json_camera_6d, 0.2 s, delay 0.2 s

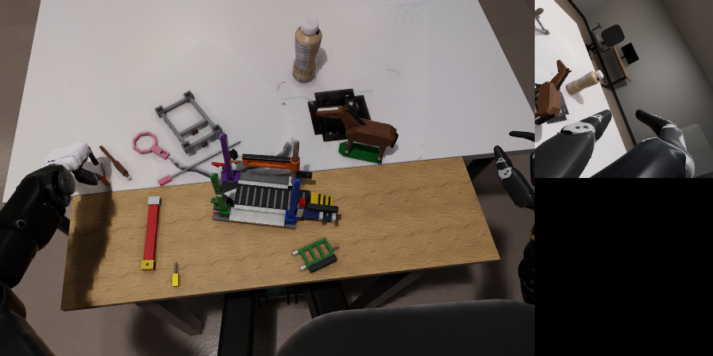R 379 -58 648, -59 -71 37, 35 -65 -67, 24, tips -1 93 171, -1 138 178, -14 100 120, -32 100 120, -50 102 118. L -382 -18 915, 24 33 91, -40 -82 40, 31, tips -1 98 165, -5 145 174, 7 102 116, 26 106 115, 44 111 111. Camera 872, 0 -45 -90
{"right": {"position": [0.379, -0.058, 0.648], "rotation": [-0.722, 0.267, -0.638, 0.354, -0.649, -0.673], "gripper": 0.024, "thumb": [-0.001, 0.093, 0.171], "index": [-0.001, 0.138, 0.178], "middle": [-0.014, 0.100, 0.120], "ring": [-0.032, 0.100, 0.120], "little": [-0.050, 0.102, 0.118]}, "left": {"position": [-0.382, -0.018, 0.915], "rotation": [-0.884, 0.462, 0.067, -0.401, -0.825, 0.400], "gripper": 0.031, "thumb": [-0.001, 0.098, 0.165], "index": [-0.005, 0.145, 0.174], "middle": [0.007, 0.102, 0.116], "ring": [0.026, 0.106, 0.115], "little": [0.044, 0.111, 0.111]}}

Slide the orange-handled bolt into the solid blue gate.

{"right": {"position": [0.379, -0.058, 0.648], "rotation": [-0.722, 0.266, -0.638, 0.355, -0.650, -0.672], "gripper": 0.030, "thumb": [-0.001, 0.093, 0.171], "index": [-0.001, 0.138, 0.178], "middle": [-0.014, 0.100, 0.120], "ring": [-0.032, 0.100, 0.119], "little": [-0.050, 0.102, 0.118]}, "left": {"position": [-0.386, -0.010, 0.918], "rotation": [-0.886, 0.461, 0.052, -0.404, -0.821, 0.404], "gripper": 0.029, "thumb": [-0.001, 0.098, 0.165], "index": [-0.005, 0.145, 0.174], "middle": [0.007, 0.102, 0.116], "ring": [0.026, 0.106, 0.115], "little": [0.044, 0.111, 0.111]}}
